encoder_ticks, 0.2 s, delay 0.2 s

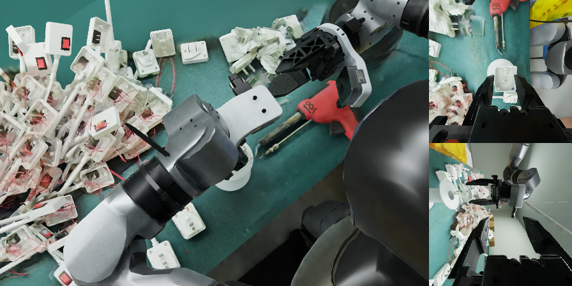R joints -52 -61 55 27 -70 -66 -72, 246 -77 180, 2 99 17, -3 -17 99, 57. L joints -85 43 -60 -27 -40 80 -51, 221 11 111, -5 -31 -95, -99 10 2, 34. Camera 63 165 770, 27 -20 -94, -62 -78 -1
1452,1358,2673,2350,1247,1292,1229,57,1086,2541,1361,1744,1597,2960,1468,34

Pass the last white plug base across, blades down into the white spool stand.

1455,1358,2673,2350,1247,1291,1229,58,1088,2542,1352,1754,1608,2945,1469,28
